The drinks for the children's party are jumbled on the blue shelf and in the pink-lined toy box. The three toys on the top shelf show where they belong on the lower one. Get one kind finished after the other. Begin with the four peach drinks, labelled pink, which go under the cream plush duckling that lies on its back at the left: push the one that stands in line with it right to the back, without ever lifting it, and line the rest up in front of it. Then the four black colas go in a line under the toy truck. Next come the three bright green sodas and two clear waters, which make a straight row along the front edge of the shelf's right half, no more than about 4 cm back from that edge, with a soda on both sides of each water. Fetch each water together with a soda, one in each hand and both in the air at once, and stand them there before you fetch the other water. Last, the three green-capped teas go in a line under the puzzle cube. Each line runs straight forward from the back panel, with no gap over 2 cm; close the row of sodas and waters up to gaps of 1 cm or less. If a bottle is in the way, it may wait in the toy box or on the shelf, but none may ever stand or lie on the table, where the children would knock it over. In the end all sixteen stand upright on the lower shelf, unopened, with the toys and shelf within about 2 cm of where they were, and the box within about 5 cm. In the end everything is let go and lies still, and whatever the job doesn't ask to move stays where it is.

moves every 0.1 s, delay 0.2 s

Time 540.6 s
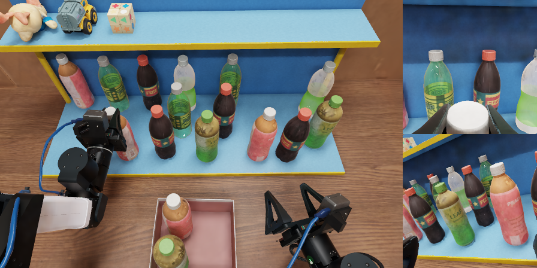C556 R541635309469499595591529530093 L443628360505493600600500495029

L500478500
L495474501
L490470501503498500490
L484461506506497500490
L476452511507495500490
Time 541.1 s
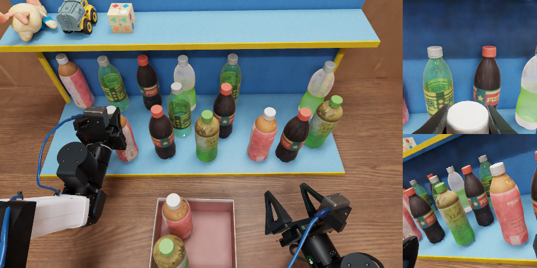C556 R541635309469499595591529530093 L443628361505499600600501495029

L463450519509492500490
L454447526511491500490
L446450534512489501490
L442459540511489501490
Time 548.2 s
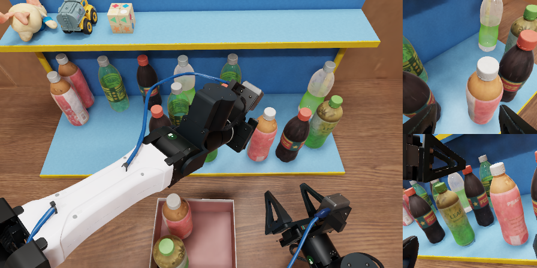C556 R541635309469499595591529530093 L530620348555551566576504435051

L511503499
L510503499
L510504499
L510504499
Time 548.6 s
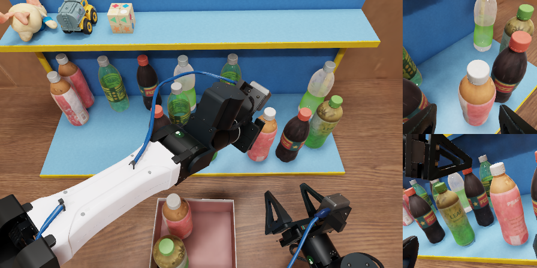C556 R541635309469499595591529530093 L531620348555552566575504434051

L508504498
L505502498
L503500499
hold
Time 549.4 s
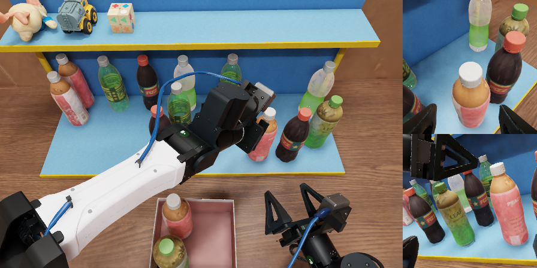C556 R541635309469499595591529530093 L533621348556552564574503433051

hold
L503503503
L507506507
L516513515
L523518521
L526520523
L525518523
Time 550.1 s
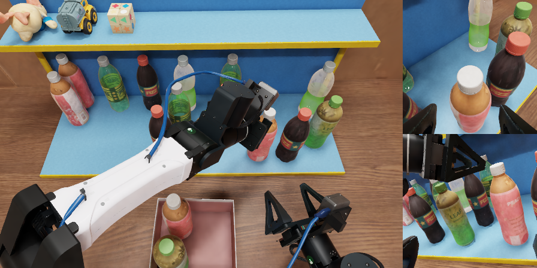C556 R541635309469499595591529530093 L538625352556553563574503433051

L518510518
L512504514
L506498508502499498500
L502496505
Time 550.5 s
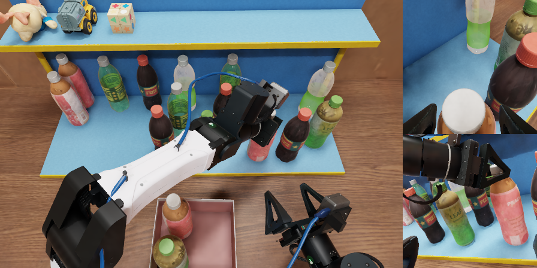C556 R541635309469499595591529530093 L545632358556554563574502432051

L500496503
L500497502
L500497502
L500497502
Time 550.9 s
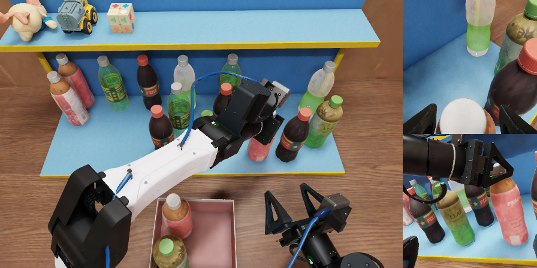C556 R541635309469499595591529530093 L545632359556553563574502432051

L499498502
hold
hold
hold
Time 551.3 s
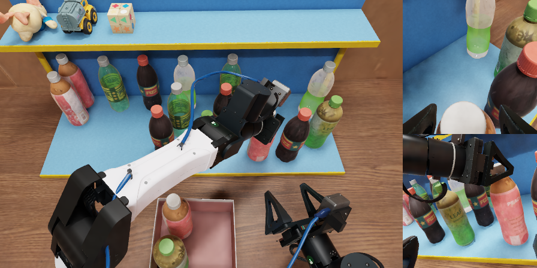C556 R541635309469499595591529530093 L546631359557552564574502432051

L499500501501500500460
L499500501500500500460
L499502500500500501470
L499502500500500501473
L499501500500500501473
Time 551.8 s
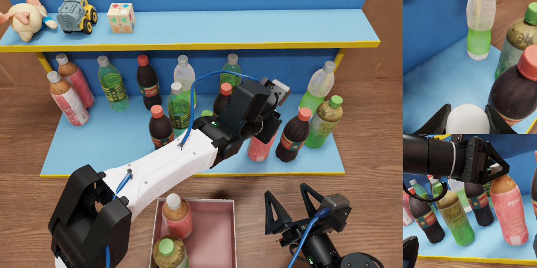C556 R541635309469499595591529530093 L546631359557552564574502433028

L499501500500500501473
L499489500
L499477500
L498473499
L498469499503499497490
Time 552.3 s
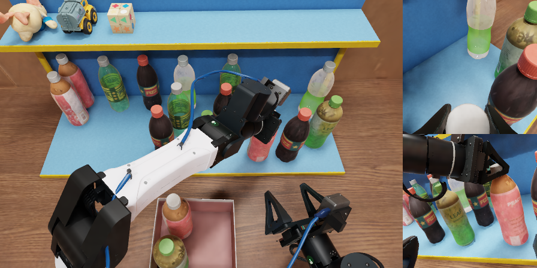C556 R541635309469499595591529530093 L545631359555555563574502433028

L492460494504497496490
L484451489504496496490
L470446477504492496490
L458442468506489495490
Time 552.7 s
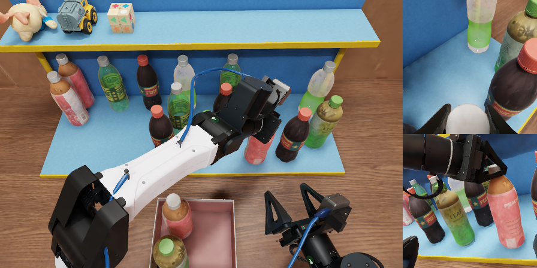C556 R541635309469499595591529530093 L542631357552559561575503434028

L448440460507486494490
L442438457509485492490
L435442463510483491490
L430449470510481491490
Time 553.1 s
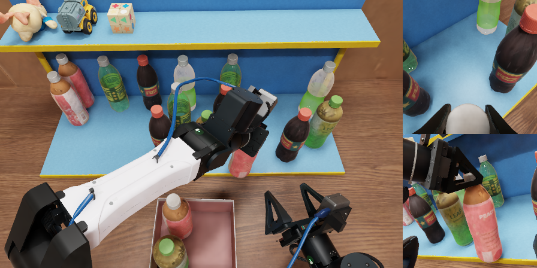C556 R541635309469499595591529530093 L530628345545562565580504440028

L425457483509480492490
L422464492509480493490
L418469501508480494490
L415472507508480495490
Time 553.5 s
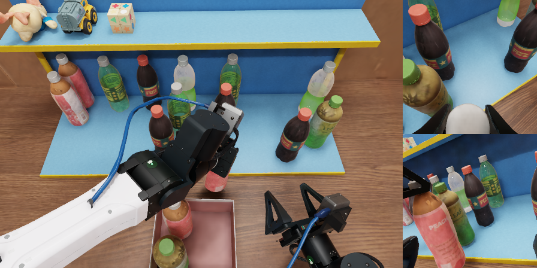C556 R541635309469499595591529530093 L509622335536559572588504453028

L416474509508481495490
L419475509508483496490
L423476511507485497490
L427478512507487497490
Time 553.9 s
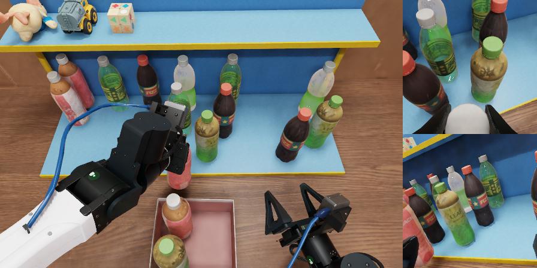C556 R541635309469499595591529530093 L480621338520557580596504474028

L432479517507489498490
L435480521507490498490
L438480526507491498490
L441480530507491499490
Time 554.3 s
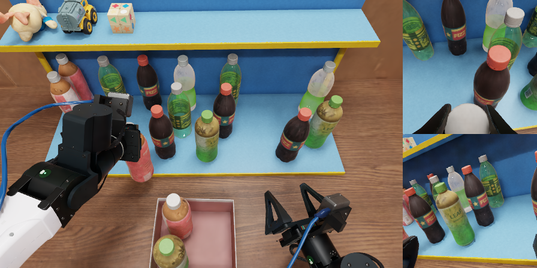C556 R541635309469499595591529530093 L453621345504558582600504493028

L442481534507491499490
L443474538509491500490
L442465541512491500490
L441461542513491501490
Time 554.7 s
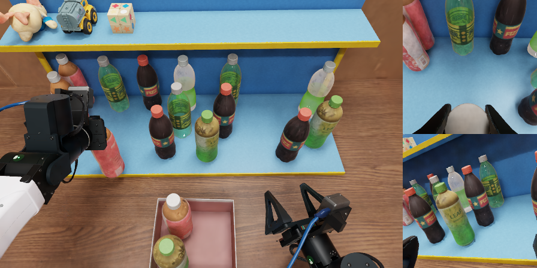C556 R541635309469499595591529530093 L430627353491561578600503509028

L441465541512491501490
L443469541511491502490
L450472537510492502490
L457473535510494502490
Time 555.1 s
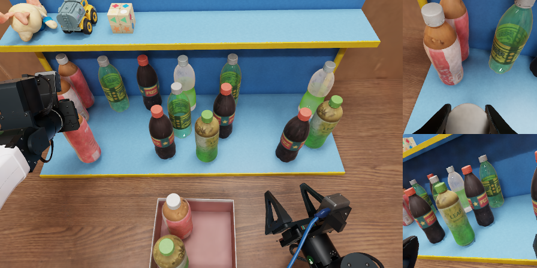C556 R541635309469499595591529530093 L409628365480560577597503523028

L468474529511496502490
L476475525512497503490
L485482517510499503490
L490491512508500502490
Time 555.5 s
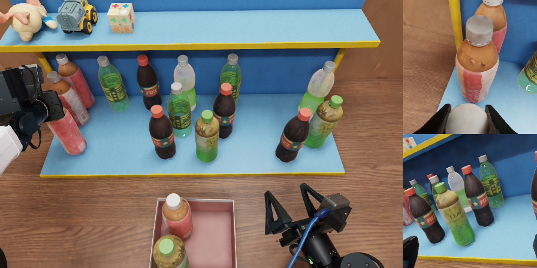C556 R541635309469499595591529530093 L397631373474559577595503530028

L492494508507500502490
L494498504505501501490
L496498500503501501490
L497498499
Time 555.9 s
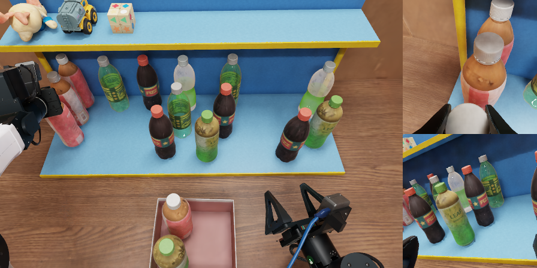C556 R541635309469499595591529530093 L395631376473554580595502531028

L498498499
L498498499
L498498499
L498498499
L498498499
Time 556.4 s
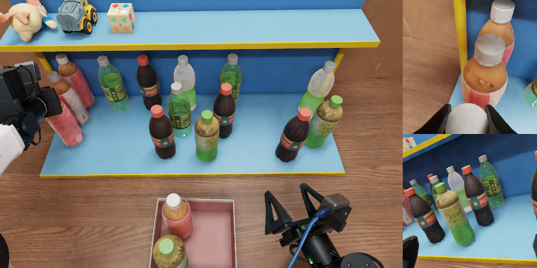C556 R541635309469499595591529530093 L395631376473553580595502531028

L498498498
L499498498
L499498498
L499498498
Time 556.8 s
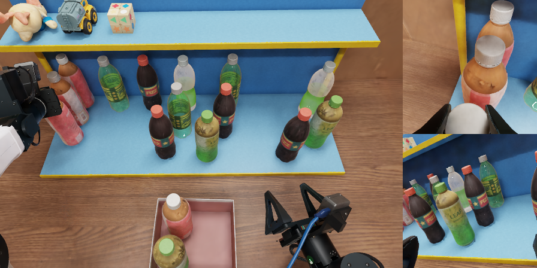C556 R541635309469499595591529530093 L394631376474553581595502530028

L499498498
L499498498
L499498498500499500524
L499498499500499500524
L500498499501499500519
hold
